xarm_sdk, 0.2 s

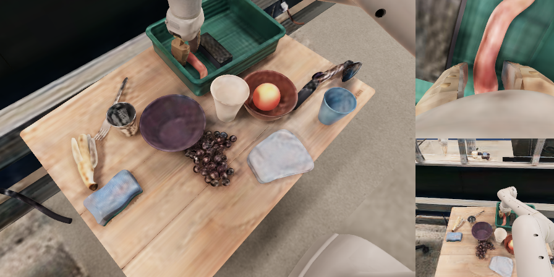R 760 -209 20, 0 0 -100, -14 99 0, 44. Camera 336 192 616, 30 -35 -89, -76 -65 0
arm.set_servo_cartesian([760.2, -208.8, 19.6, 179.8, -0.1, -172.0])
arm.set_gripper_position(257)

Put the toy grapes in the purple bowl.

arm.set_servo_cartesian([761.2, -208.6, 38.6, 179.8, 0.0, -172.0])
arm.set_gripper_position(259)
